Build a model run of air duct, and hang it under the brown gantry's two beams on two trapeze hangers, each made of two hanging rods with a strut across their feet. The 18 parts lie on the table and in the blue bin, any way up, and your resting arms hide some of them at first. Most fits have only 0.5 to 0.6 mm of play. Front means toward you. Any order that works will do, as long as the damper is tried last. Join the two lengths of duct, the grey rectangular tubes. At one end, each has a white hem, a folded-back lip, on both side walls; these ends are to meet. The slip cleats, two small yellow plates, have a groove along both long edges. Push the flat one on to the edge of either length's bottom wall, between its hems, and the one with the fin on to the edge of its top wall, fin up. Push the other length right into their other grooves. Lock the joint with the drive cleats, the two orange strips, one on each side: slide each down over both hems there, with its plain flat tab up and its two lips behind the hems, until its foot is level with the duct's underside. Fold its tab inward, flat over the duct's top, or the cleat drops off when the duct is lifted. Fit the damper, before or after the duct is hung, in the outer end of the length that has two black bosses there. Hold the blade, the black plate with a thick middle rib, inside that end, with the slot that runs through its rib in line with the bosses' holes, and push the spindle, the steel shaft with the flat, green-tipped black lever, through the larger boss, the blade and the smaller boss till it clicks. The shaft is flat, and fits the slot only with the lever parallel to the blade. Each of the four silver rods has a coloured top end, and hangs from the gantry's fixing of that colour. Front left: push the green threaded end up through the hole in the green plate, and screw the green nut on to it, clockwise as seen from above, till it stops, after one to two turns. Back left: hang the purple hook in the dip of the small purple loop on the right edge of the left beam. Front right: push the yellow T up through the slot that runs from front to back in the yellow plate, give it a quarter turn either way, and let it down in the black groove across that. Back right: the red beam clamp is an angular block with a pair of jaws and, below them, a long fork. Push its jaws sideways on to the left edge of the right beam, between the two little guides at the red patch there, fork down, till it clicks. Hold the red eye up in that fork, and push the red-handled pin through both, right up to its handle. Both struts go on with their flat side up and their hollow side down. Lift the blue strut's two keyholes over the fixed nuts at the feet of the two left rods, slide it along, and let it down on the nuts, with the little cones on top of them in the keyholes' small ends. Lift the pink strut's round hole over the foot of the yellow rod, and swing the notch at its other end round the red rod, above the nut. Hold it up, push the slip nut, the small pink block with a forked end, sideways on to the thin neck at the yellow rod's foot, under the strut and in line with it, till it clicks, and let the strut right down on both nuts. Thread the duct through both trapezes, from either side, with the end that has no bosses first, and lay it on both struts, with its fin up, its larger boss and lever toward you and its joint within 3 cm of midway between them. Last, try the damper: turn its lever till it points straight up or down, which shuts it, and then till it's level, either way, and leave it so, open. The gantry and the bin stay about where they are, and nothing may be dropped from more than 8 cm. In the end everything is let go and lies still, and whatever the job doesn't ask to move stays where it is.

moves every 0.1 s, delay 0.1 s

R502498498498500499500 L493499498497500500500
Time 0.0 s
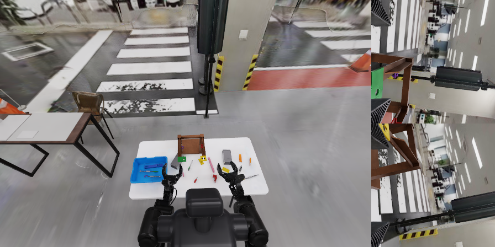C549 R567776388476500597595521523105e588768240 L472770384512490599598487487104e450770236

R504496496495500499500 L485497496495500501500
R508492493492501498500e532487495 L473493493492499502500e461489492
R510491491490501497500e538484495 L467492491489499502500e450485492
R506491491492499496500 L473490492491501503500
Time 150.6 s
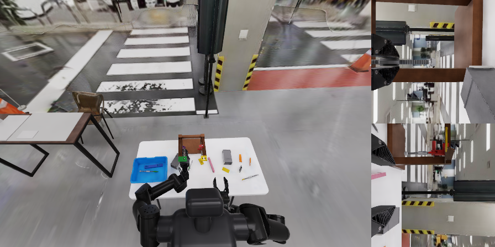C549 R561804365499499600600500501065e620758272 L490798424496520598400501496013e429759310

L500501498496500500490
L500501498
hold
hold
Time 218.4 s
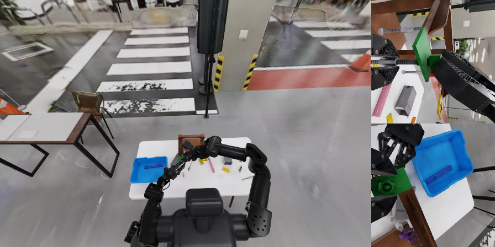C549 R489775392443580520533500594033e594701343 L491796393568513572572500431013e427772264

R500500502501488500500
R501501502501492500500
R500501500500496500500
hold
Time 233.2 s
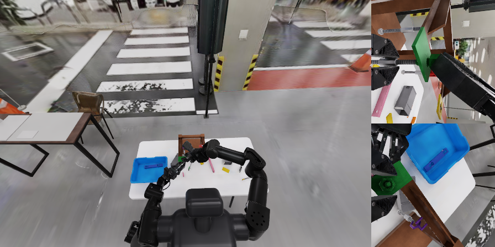C549 R490775393451579536559500581032e594713342 L491796393568513572572501431013e427772264

hold
R499495500
R500491501
R500486501
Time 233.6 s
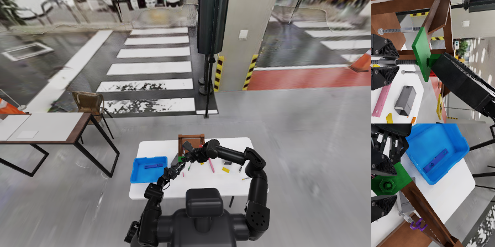C549 R489774393450579536559500581032e594713342 L491796393568513572572501431013e427772264

R500486501
R500487501
R500490501
R500495501
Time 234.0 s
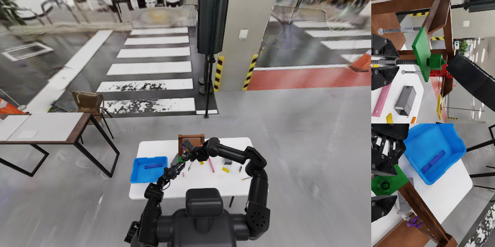C549 R489770393450579536559500581032e594711342 L491796393568513572572500431013e427772264

R500495501
R501494501 L500501500
R500492501 L500502500
R500495501 L500502500
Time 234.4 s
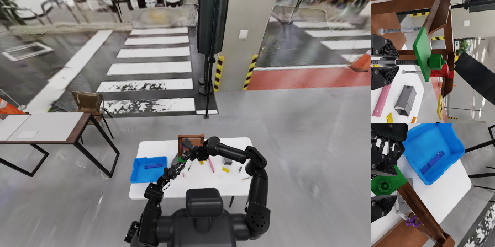C549 R489767393450579536559500581032e594709343 L491796393568513572572500431013e427772264

R500498501 L500502500
L500502501
L500502501
hold
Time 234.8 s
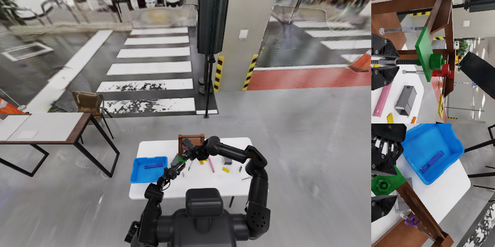C549 R489766393450579536559500581032e594709343 L491797393569513572572500431013e428772264

hold
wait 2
R508501497500499499500 L500501500499500500514
R515502494500498498500 L500501500499500500512
R524504489499497497500 L497500497500500500510
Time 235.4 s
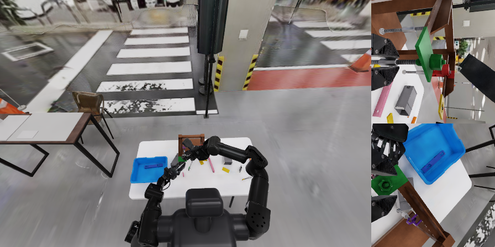C549 R491767393451580536558499581032e596709342 L491797393569514572572500431017e428772264

R530505486499496497500 L495497494
R528504488500497497500 L494498493
R528505487500497497500 L493496492
R530506485499496496500 L490496489
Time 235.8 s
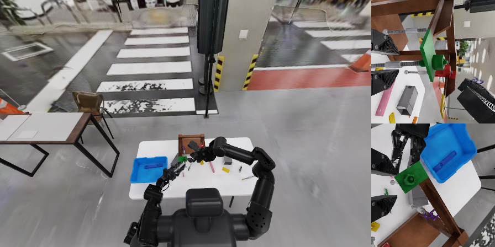C549 R503769387453582533554498584032e605708338 L489797391568514572572500431023e426771262

R534507486499496496500 L489496488
R533507487499496496500e522503485 L491497490
R534508487499496496500e521504485 L494496492
R532508486499496496500 L495496493
